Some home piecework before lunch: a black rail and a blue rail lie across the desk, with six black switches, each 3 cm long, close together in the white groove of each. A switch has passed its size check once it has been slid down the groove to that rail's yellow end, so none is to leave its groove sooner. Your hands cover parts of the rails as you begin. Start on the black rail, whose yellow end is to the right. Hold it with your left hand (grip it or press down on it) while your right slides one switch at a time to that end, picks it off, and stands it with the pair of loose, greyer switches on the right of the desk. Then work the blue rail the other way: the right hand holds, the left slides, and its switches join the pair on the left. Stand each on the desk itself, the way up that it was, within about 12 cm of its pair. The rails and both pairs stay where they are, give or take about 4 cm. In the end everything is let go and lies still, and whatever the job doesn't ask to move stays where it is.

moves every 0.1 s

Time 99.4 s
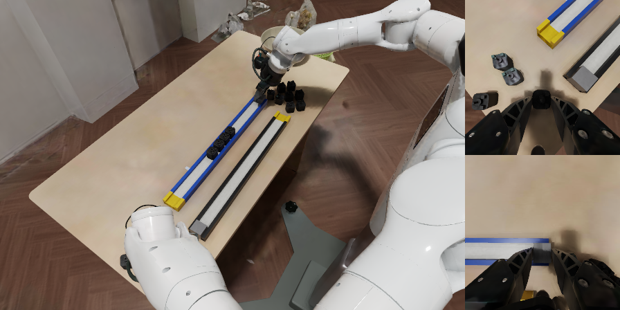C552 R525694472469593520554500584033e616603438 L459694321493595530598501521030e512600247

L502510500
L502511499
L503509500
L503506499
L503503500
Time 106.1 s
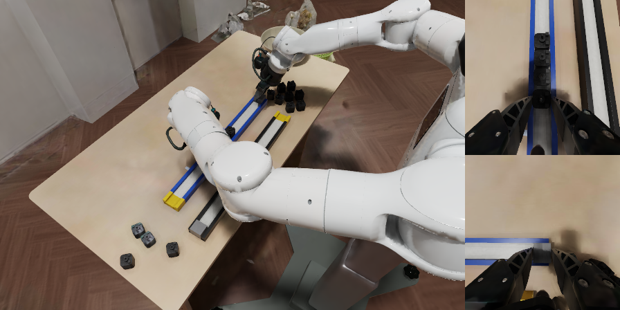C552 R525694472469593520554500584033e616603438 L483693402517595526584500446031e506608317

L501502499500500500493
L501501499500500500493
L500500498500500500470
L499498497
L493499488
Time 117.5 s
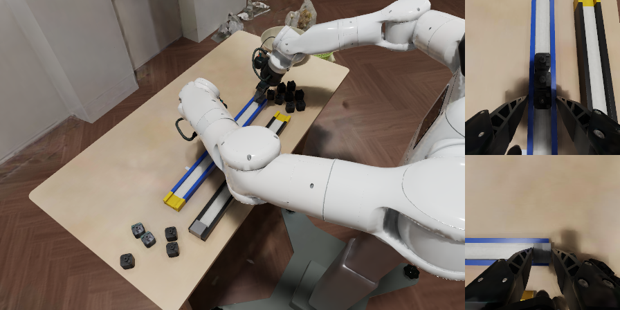C552 R525694472469593520554500584033e616603438 L488693410516595526585500447045e509607325

L501503499500500500473
L501503499499500500484
L501502498499500499493
L501502498500500500493
L501502498500500500493
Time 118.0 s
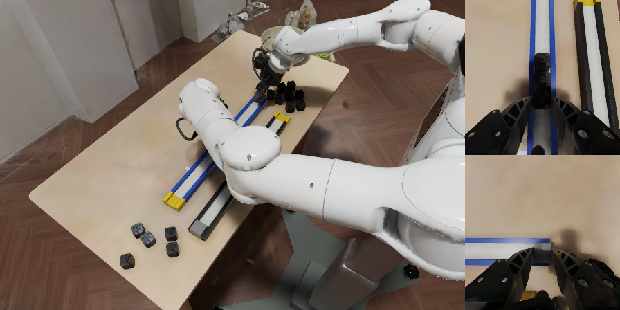C552 R525694472469593520554500584033e616603438 L488693410516595526584501446031e509607325

L500501497499500499470
L499499496
L493499488
L486499478
L479499471
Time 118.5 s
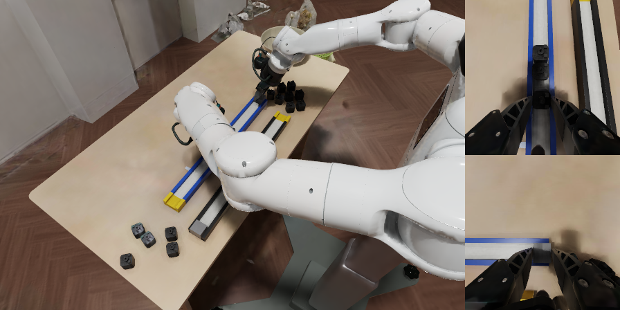C552 R525695472469593520554500584033e616603438 L486693405518595526584499446031e506606320

L477499469
R500500502 L477499469
R501500502 L478500468
L478500468
L478500468
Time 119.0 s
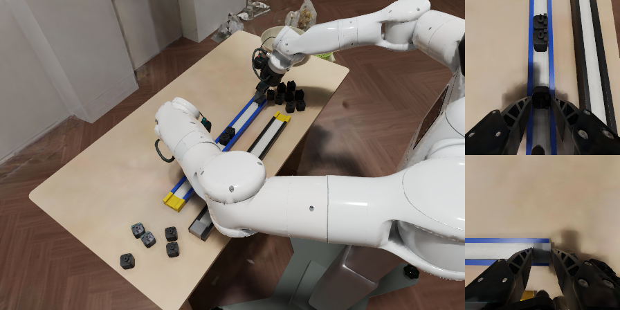C552 R525694472469593520554500584033e616603438 L476693390518595526584499446031e501605308

L477500468
L477500468e495502476
L477500467e496502477
L480500470
L480500470
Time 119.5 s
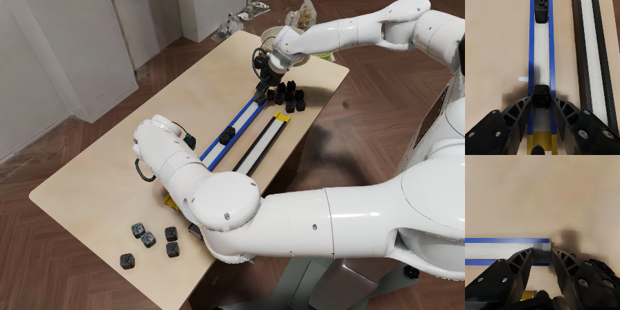C552 R525694472469593520554500584033e616603438 L466693375518595526584499446031e499605298

L480500470
L479500469
L479500469
L481500472
L483500475
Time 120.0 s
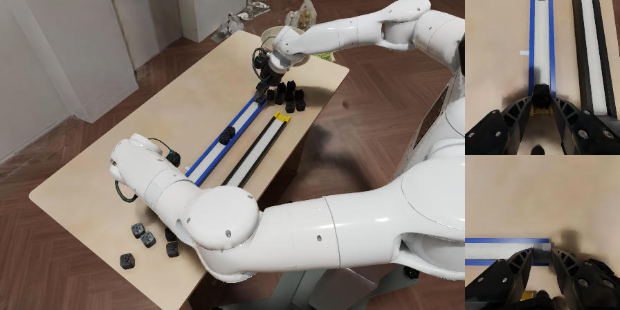C552 R525694472469593520554500584033e616603438 L457693361518595526584499446031e499604292

L489499485
L495493493
L498487499
L497475501
L497466502
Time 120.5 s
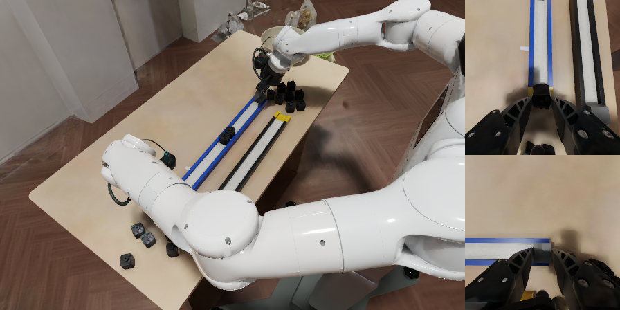C552 R525694472469593520554500584033e616603438 L456688358518595524584498446031e498602289

L496475503
L496488503
L499496502
L499497502
L498497501
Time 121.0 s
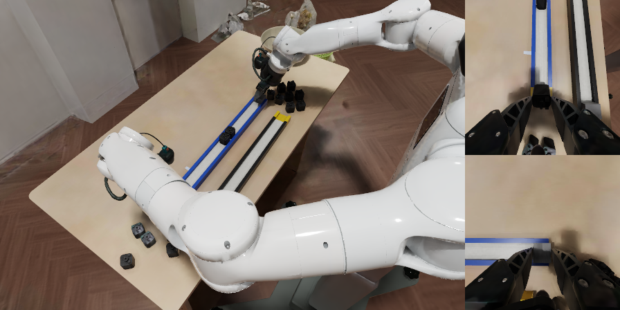C552 R525694472469593520554500584033e616603438 L456684358518595525584499446031e498600288

L498497501
L498497501
L499498502
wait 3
L497500498498501503490
L494501497495503505490
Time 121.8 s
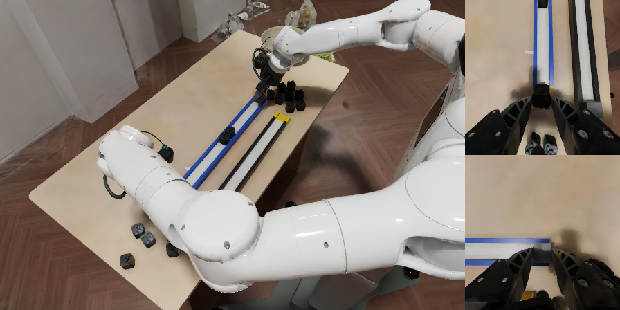C552 R525694472469593520554500584033e616603438 L455683358515596524584500446031e497599287

L490502494491505507490
L487503494488506509490
L486503494487506510490
L486503493487507510490
L486503492487507510490
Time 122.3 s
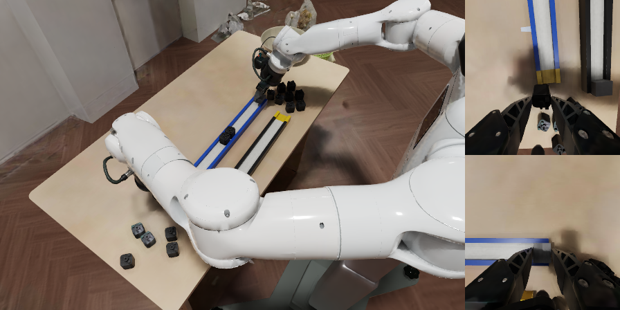C552 R525694472469593520554500584033e616603438 L447685354499600502577502436031e497596296

L486503493487507511490
L488503494487507511490
L489504495487507510490
L490505495488506509490
L492505495488505509490
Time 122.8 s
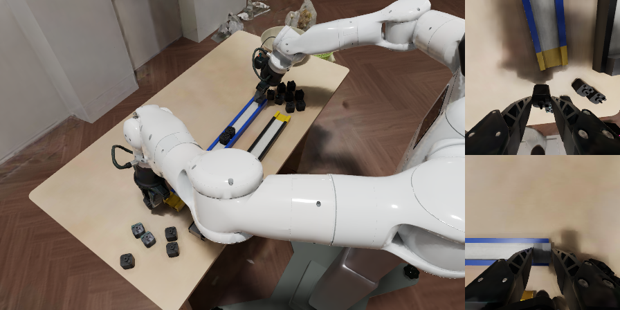C552 R525694472469593520554500584033e616603438 L440686351479596481569501428031e498596304

L494510496493503505490
L497514498
L498516496
L499514497
L500511498
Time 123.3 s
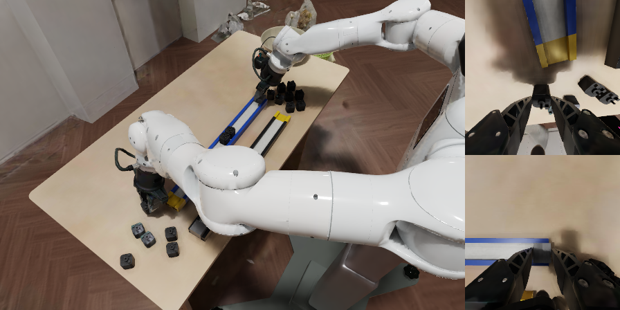C552 R525694472469593520554500584033e616603438 L438691350476594478568500426031e500599308

L500508498
L502509499
L502510500
L502510500
L502508499
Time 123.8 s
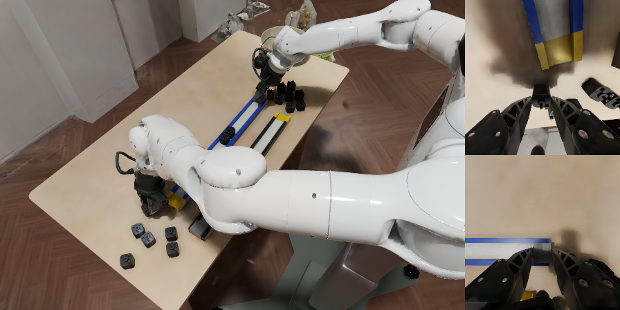C552 R525694472469593520554500584033e616603438 L438695350476594478568500426031e501601309

L502505499
L502503499
L502502500
L502502500
L502502500
L502502500
L501502499
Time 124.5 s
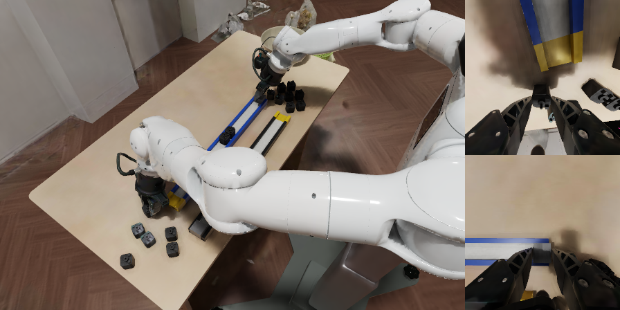C552 R525694472469593520554500584033e616603438 L438695350476595478568500426031e501602309

hold
hold
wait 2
L500499500500500500514
L500498500500500500513
L500490500500500500511
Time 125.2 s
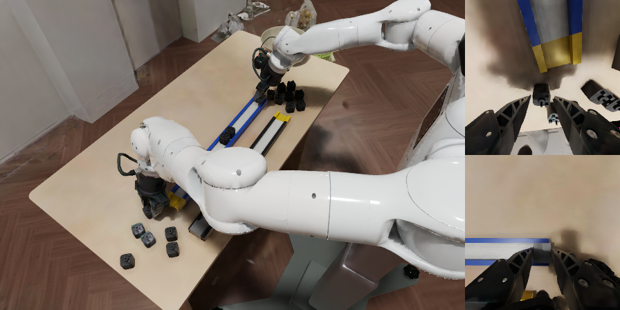C552 R525694472469593520554500584033e616603438 L439695350477595478567499426042e501601309

L499482500
L504477508501499501509
L512477517501500501509
L518485524506499496505
L518492526511496492500
